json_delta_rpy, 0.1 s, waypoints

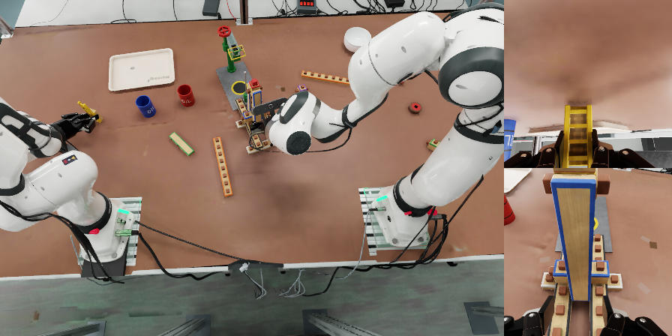R 323 -51 113, 67 22 -71, 31 -95 0, 58. L 432 645 46, 77 -40 -50, 47 88 1, 32. Camera -257 11 1030, 39 -1 -92, -5 -100 -1

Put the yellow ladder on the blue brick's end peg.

{"right": {"position": {"x": 0.0, "y": 0.2, "z": 0.1}, "rotation": {"roll": -0.1, "pitch": -0.6, "yaw": 0.0}, "grip": 0.64}, "left": {"position": {"x": -0.4, "y": -0.6, "z": 11.9}, "rotation": {"roll": 0.0, "pitch": 0.0, "yaw": -0.3}, "grip": 0.00}}
